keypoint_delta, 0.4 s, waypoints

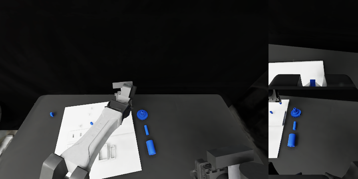R 218 456 41, -12 72 68, 99 1 17, 49. L -46 572 371, -9 66 75, 99 0 12, 9. Camera 621, 1 76 65, 100 -2 0

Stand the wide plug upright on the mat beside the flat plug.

R500500500505501500496501499 L495466494490497501508497503
